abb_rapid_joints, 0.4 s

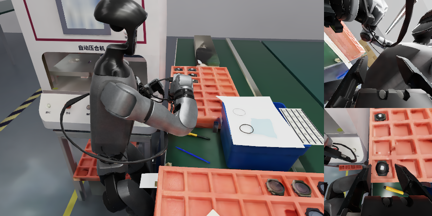R joints -71 -12 45 -8 72 72 -15, 229 134 115, 16 67 -72, 97 -23 0, 51. L joints 24 44 11 -28 -74 49 -77, 96 82 182, 9 -92 39, -52 29 80, 62. Camera 33 -637 606, 14 82 -55, 99 -16 0
T_ROB_R: MoveAbsJ [-70.8,-11.8,45.5,-8.2,72.0,72.1,-15.4], vmax, fine, tool0;
T_ROB_R: g_MoveTo 51.1;
T_ROB_L: MoveAbsJ [24.5,43.5,11.2,-28.2,-73.8,49.3,-77.1], vmax, fine, tool0;
T_ROB_L: g_MoveTo 62.5;

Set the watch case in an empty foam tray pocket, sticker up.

T_ROB_R: MoveAbsJ [-71.0,-11.8,44.9,-8.6,72.8,73.0,-16.4], vmax, fine, tool0;
T_ROB_R: g_MoveTo 51.6;
